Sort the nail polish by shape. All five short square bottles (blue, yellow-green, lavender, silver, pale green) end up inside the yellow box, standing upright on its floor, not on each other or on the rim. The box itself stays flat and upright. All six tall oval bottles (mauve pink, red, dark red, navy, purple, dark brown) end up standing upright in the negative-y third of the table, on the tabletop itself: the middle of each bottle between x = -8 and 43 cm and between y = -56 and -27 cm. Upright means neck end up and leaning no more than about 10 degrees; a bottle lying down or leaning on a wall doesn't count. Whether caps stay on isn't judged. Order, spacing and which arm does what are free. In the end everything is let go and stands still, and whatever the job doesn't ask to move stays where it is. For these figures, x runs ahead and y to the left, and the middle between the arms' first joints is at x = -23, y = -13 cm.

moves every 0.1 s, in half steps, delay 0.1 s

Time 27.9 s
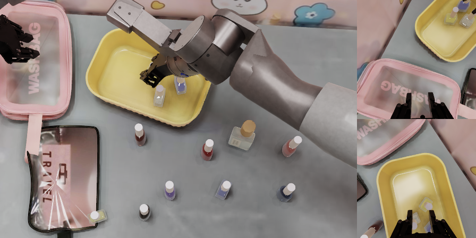C573 R488718337462588527556499583029e576645272 L432712346543588519541500409029e388635254

R487486445500492500500
R488494449500492500500
R490496453500492500500
R492498457500494500500e514484499
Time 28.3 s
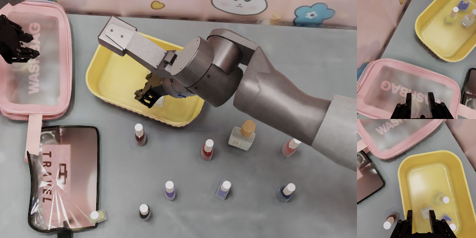C573 R485716326460588525551499586029e580645271 L432712346543588519541500409029e388635254

R490498459500494500500e510480499
R497498468502494498500
R495498470500494500500
R496498472
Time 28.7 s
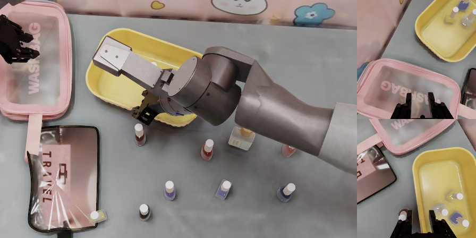C573 R484716318459588523548499588029e582643271 L432712346543588519541500409029e388635254

R496500472500496500500
R494500474e502482502
R494500478500496500500e500476502
R499498490
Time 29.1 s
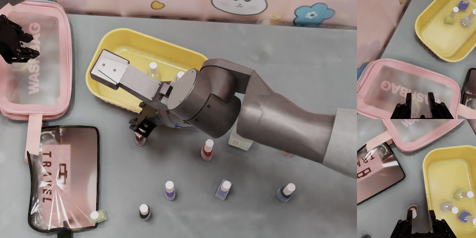C573 R483716313458588522546500589029e584642271 L432712346543588519541500409029e388635254

R497500488
R497500486
R497500488
R497502488500498500500e498486502
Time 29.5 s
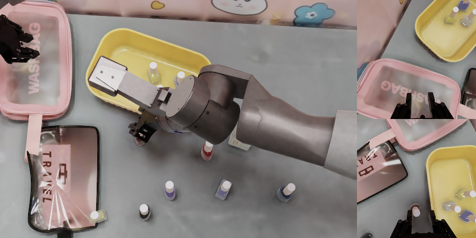C573 R483716311458588522545499589029e584641271 L432712346543588519541500409029e388635254

R497504488e498484502
R499502494
R498500496
R498498498
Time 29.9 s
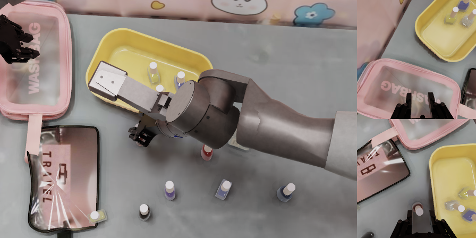C573 R483717310458588521544499590029e584639271 L432712346543588519541500409029e388635254

R498498498
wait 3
R498520502
R498538502
R502546500
R502542498
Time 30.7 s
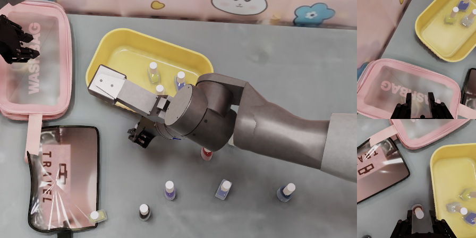C573 R482721310458588522544499590029e583641271 L432712346543588519541500409029e388635254

R502532500
R502524498
R500514500498500500478
R500506500498498500478
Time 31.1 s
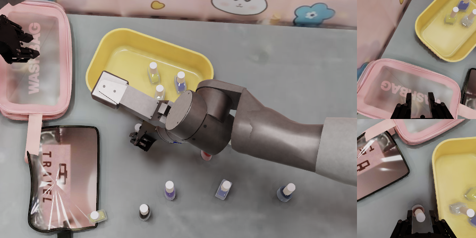C573 R482727310458588521544499590025e582643271 L432712346543588519541500409029e388635254

R500502502500500500487
R502502502500500500493
R500488500500500500493
R502472500500500500493
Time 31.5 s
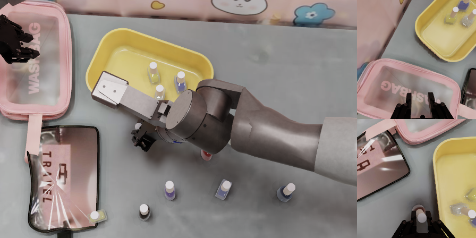C573 R482727310458588521543500590016e582643271 L432712346543588519541500409029e388635254

R500442502
R501422506
R499418508
R501424506
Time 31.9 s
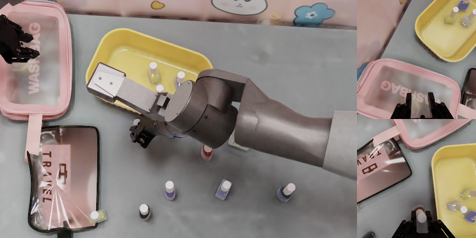C573 R482716309458589520543500590016e583639271 L432712346543588519541500409029e388635254

R500456504
R500484504
hold
hold
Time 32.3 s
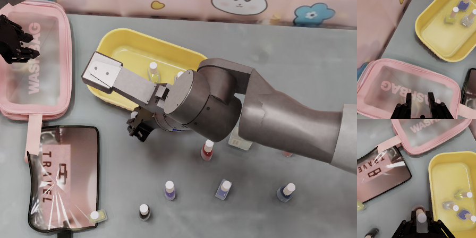C573 R482708310458588521543499590016e585635271 L432712346543588519541500409029e388635254

hold
R519490508 L517500488
R536482517 L536500475500502500500
R555482527 L553500463500506498500
R563490529 L559500461
R567496530e540474480 L559502459500504498505
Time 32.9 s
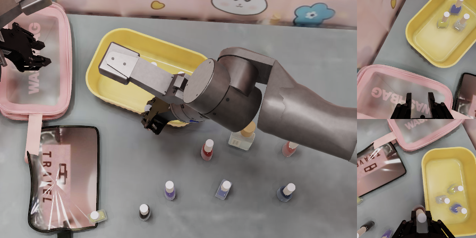C573 R490706313458588520543500590016e590632269 L439712341543588519540500408029e386635252

R565496531e536472481 L559502457498504500505
R567496532 L559502457498504500500
R567496530 L561502459
R567498532 L559504459500504498500
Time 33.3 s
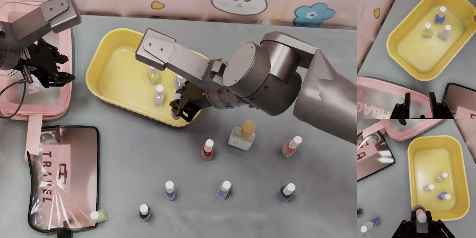C573 R503706318458588520543500590016e597628265 L451712333543588518538500408034e385635251

R567498532 L559504457e498518496
R567498532 L557502457498504500500e500518500
R567498532 L559504457498506500500
R567498532 L561504457
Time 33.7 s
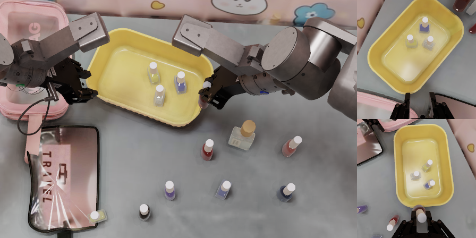C573 R516706323458588520543500590016e603626261 L462713326544588517536500407034e385637251

R567498532 L561504457500504500500
R567498530 L561502457500506500500
R567498530e523506484 L560502455500506498500
R567498532e521510486 L559502457
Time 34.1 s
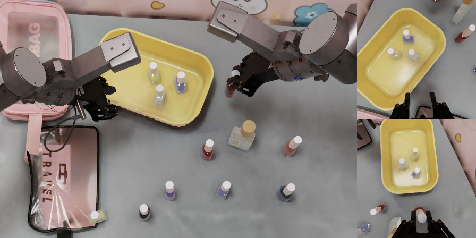C573 R529706329458588520543500590016e607625258 L474713318544588517534501406034e387639253

R565500531 L557504457498504500500
R565504529 L559504457498506500500
R567506528 L561502457
R565508531 L558502455500506500500
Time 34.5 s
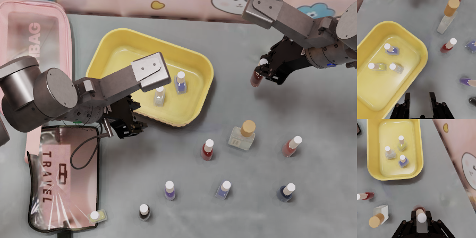C573 R541706335457588520543500590016e610626256 L486714310545588516533500405034e390641257

R565512531 L558504455500506500500
R558518525 L559504457
R554524519 L561502457498506498500
R544528516 L559502457498506498500
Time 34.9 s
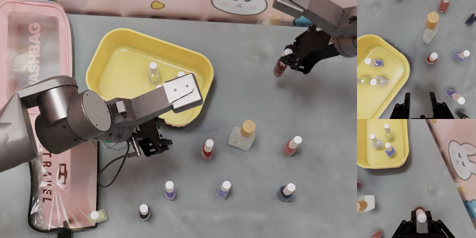C573 R553708340457588521543499590016e611627255 L497714302545588515530500405034e395645262

R539530515 L555504459
R529532510 L551504460500504500500e533500531
R521534508 L547502462e533490531
R514534505e498528504 L540502470500506502500
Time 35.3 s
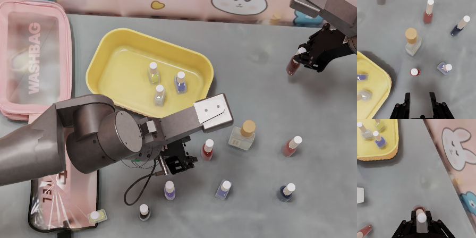C573 R560714343458588521544499590016e611630256 L508715295546588513529500404034e401647268

R512534503e498528502 L540502472
R504530502 L534504475
R504526500 L530504475e526486520
R500524500 L528504478500504498500e526478520
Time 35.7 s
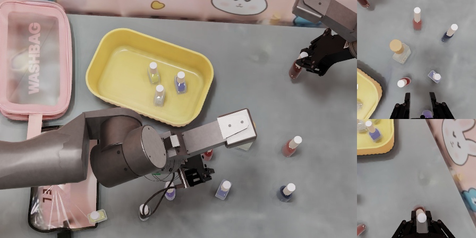C573 R562720344458588521544500590016e610634257 L516716290545588512527500404034e407647273

R502524502 L525502484
R500522502 L523504482
R500520500 L523504482
R500518500 L519506482e521484514
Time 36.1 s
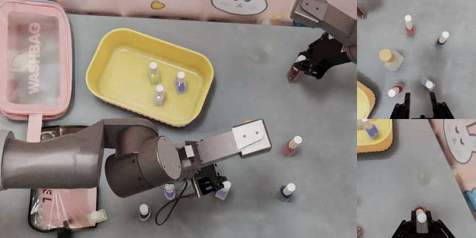C573 R562724344458588521544500590016e609636257 L521716286546588512526500403034e412645276

R500516500 L515506487e519478512
R500510500 L506502496
R500506500500500500515 L508502495
R502502500500500500515 L511504493
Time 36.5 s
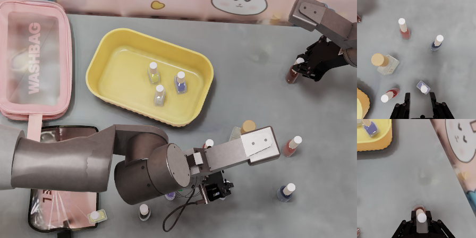C573 R562727344458588521544500590017e609638258 L523717284546588512525500403034e415643278

R500502500500500500511 L509504493
L505508492498502500500e510490505
L507510491e513488507
L504506498
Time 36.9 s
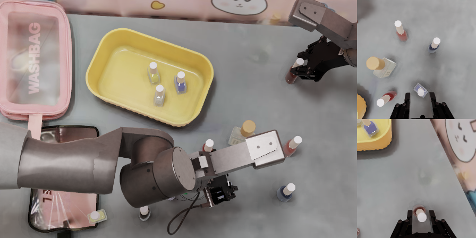C573 R562727344458588521544500590029e609638258 L525718283547588511525499403034e417643279

hold
hold
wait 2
L500526498
L500550496
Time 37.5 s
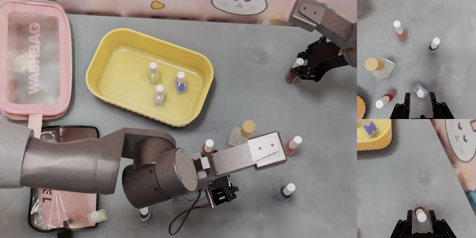C573 R562727344458588521544500590029e609638258 L526719283547588512524500403034e418642280

L495560492
L497554494
L498540496
L499530494
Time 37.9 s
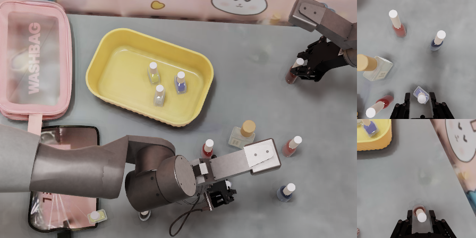C573 R562727344458588521544500590029e609638258 L526729283546588512524500403034e419647279

L500516496500500500474
L500508498500500502474
L500502500500500500484
L500500498500500500492e496510496
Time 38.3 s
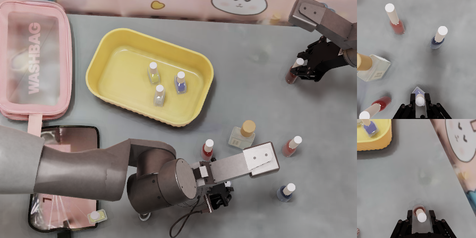C573 R562727344458588521544500590029e609638258 L526732282546588512525500403016e420648279

L498484498500500500492
L500468498500500500493
L502434502
L502412504
